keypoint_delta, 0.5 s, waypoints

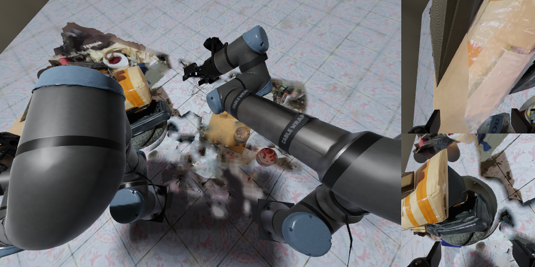R -77 490 455, -73 67 17, 68 68 26, 88. L -744 499 193, -49 58 65, 62 76 -21, 88. Camera 1017, -7 92 38, 100 7 0

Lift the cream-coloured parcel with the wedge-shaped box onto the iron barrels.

R342586612488418443423462445 L352591449432459515504420511
